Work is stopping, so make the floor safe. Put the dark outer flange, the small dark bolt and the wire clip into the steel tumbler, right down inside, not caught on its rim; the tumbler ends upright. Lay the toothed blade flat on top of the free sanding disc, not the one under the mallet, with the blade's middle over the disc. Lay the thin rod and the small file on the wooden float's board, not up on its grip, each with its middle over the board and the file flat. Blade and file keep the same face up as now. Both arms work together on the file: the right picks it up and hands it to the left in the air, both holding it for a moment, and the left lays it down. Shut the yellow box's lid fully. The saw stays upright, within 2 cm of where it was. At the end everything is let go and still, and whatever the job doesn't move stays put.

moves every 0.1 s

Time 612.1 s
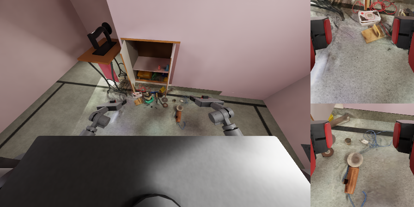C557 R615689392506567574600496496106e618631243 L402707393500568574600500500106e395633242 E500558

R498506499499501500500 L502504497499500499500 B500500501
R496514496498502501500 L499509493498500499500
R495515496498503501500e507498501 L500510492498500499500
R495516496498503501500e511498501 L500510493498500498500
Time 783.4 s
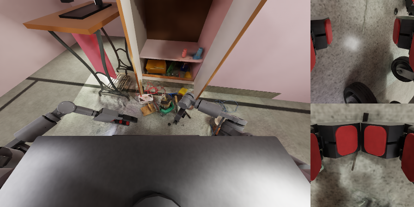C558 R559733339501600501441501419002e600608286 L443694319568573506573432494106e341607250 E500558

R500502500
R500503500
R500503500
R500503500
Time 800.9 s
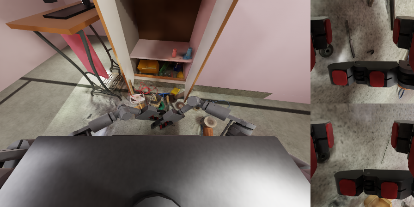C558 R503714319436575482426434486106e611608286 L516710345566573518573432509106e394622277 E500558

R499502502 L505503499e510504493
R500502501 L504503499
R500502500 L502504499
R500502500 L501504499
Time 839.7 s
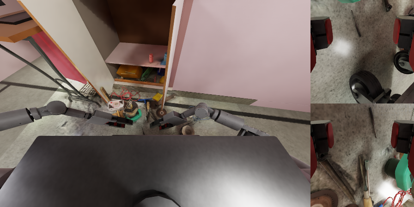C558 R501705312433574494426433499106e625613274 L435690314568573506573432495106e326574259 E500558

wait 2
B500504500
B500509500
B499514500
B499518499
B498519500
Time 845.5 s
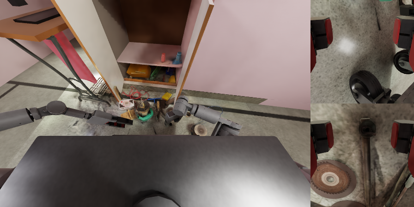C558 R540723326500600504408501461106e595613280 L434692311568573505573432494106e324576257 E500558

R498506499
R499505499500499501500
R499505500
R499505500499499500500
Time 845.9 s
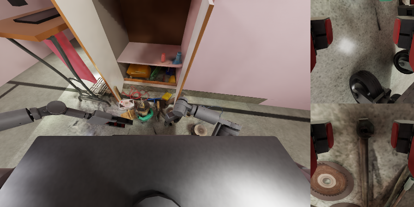C558 R540725326499600504409500459106e595614280 L434692311568573505573432494106e324576257 E500558

R498504500
R498504499
R498503500500499500500
R499504499e503498503
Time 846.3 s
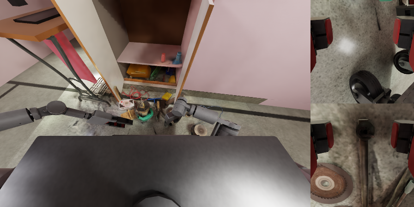C558 R539727326499600503409500458106e594613280 L434692311568573505573432494106e324576257 E500558

R499504500e503498503
R500503500
R500503500
R499504500
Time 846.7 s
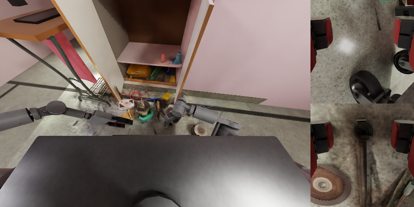C558 R539728326499600503409500458106e594613281 L434692311568573505573432494106e324576257 E500558

R500504500
R500502500
hold
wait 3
R499501500
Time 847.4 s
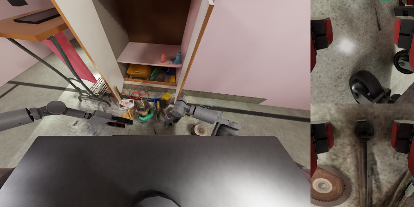C558 R539729326499600503409500458106e594613281 L434692311568573505573432494106e324576257 E500558

R499502500
R500502500
R500502500
R500502500
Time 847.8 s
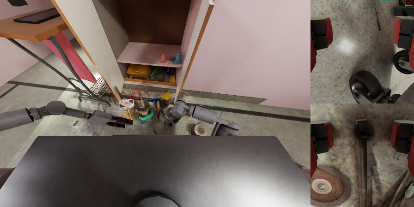C558 R539730326499600503409500458106e593613280 L434692311568573505573432494106e324576257 E500558

R500502500
R500500500
hold
hold
R501499500
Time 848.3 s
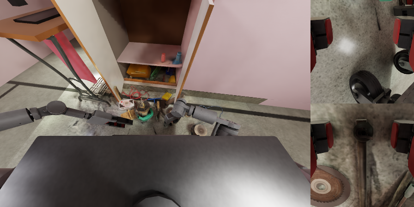C558 R539730326499600503409500458106e593613280 L434692311568573505573432494106e324576257 E500558

R501498500
hold
R500499500500500500495
R500499500500500500495
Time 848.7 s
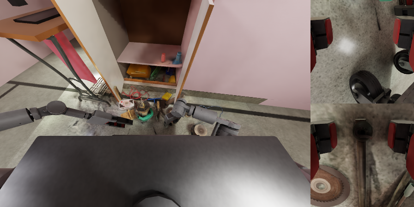C558 R538730326499600503409500458090e593613280 L434692311568573505573432494106e324576257 E500558

R500500500500500500495
R500500500500500500495
R500500500500500500495
R500500500500500500495
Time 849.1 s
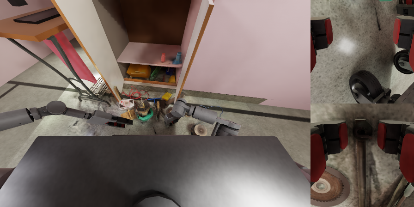C558 R538730326499600503409500458070e593613280 L434692311568573505573432494106e324576257 E500558

R500500500500500500495
R499500500500500500495
R500500500500500500495
R500500500500500500495
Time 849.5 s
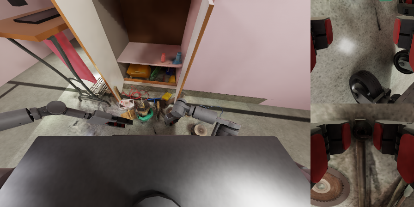C558 R538730326499600503409500458051e593613280 L434692311568573505573432494106e324576257 E500558

R500500500500500500495
R500500500500500500495
R500500500500500500495
R500500500500500500495
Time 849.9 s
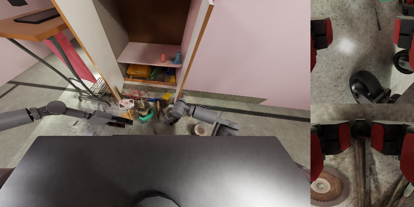C558 R538730326499600503409500458029e593613280 L434692311568573505573432494106e324576257 E500558

R500500500500500500495
R500500500500500500495
R500500500500500500495
R500500500500500500495
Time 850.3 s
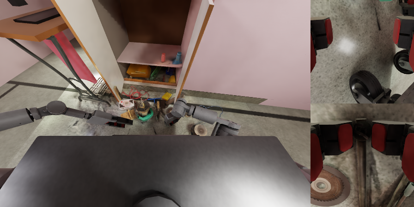C558 R539730326499600503409500458019e593613280 L434692311568573505573432494106e324576257 E500558

R500500500500500500495
hold
hold
hold
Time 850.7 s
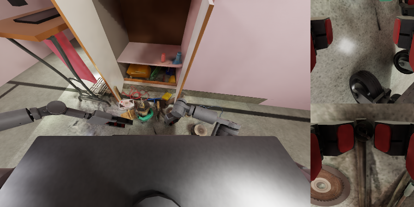C558 R539730326499600503409500458012e593613280 L434692311568573505573432494106e324576257 E500558

R500500500500500500508
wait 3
R499499500
R500498500
R500496500
R500495500
R500492500
R500489500
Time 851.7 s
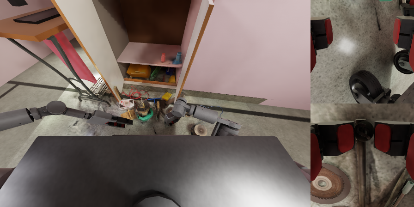C558 R538727326499600503409500458012e594612281 L434692311568573505573432494106e324576257 E500558

R500486500
R501483500
R501480500
R500478500
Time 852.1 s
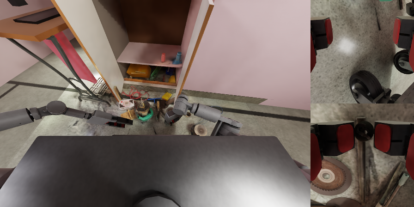C558 R539719325499600503409500458012e595611282 L434692311568573505573432494106e324576257 E500558

R500486501e504494507
R500496501e503496505
hold
hold
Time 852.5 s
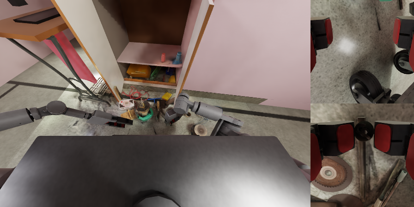C558 R539717325499600503409500458012e596610284 L434692311568573505573432494106e324576257 E500558

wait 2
R507500502e506500501
R526501509500504500500e520498502
R549502516500509500500e537496503
R569500521500512500500e552492501
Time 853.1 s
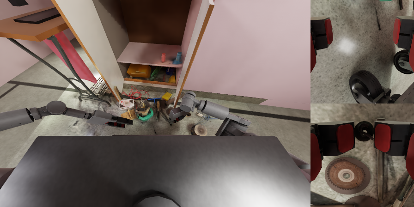C558 R553718330499600503406500466012e607608284 L434692311568573505573432494106e324576257 E500558

R579496523501513500500e558488498
R580491521501514500500e558485495
R574489516501513500500e552483492
R556489511502510500500e540485491
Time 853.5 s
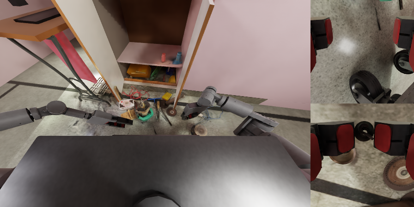C558 R585714337500600504401501484012e629603282 L434692311568573505573432494106e324576257 E500558

R537493506501506500500e525491493
R514497502e510496497
hold
hold
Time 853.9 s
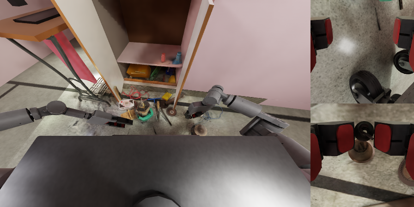C558 R590713338500600505401500487012e634601280 L434692311568573505573432494106e324576257 E500558

hold
hold
R500501506
R500502510
R499501511
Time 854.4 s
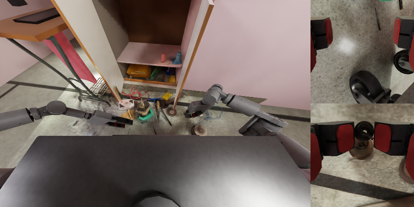C558 R590713341500600505401500487012e633600282 L434692311568573505573432494106e324576257 E500558

R499501511
R499502510
R500502508
R499501507
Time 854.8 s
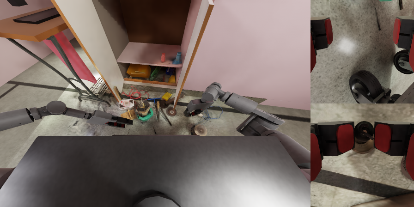C558 R590713345500600505401500487012e631599284 L434692311568573505573432494106e324576257 E500558

R499501507
R499501505
R500501504
R500502504
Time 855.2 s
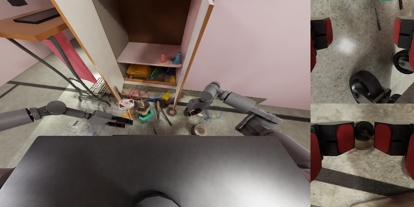C558 R590714347500600505401500487012e629599285 L434692311568573505573432494106e324576257 E500558

R500502505
R499501504e493504501
R499501504e493505500
R499502504
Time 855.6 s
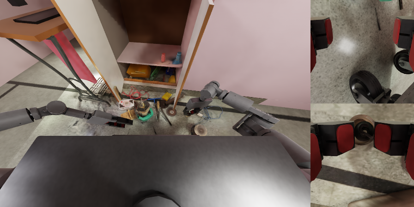C558 R589714349499600506401500487012e627600286 L434692311568573505573432494106e324576257 E500558

R500502504
R500501504
R499501503
R499502503
